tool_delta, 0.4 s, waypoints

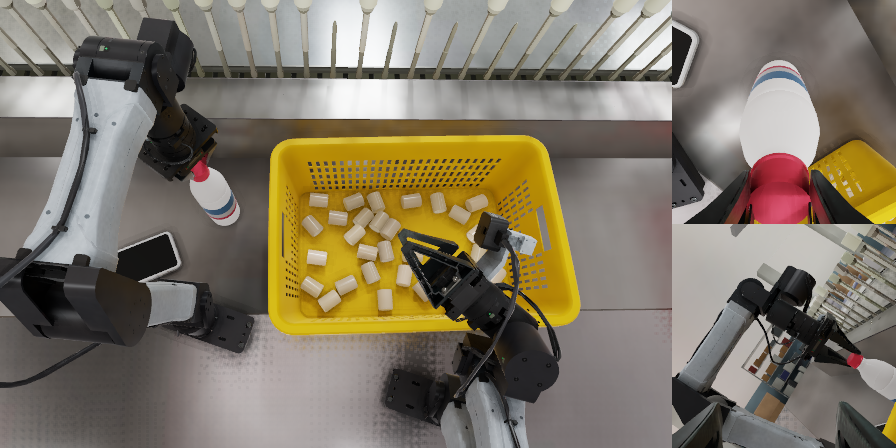R 113 509 143, -78 -28 56, 9 83 55, 56. L -207 614 299, 0 100 3, 59 -2 80, 30. Camera 830, 3 95 32, 100 -3 0

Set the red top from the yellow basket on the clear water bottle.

R497499500500498500499 L500505498501500584489
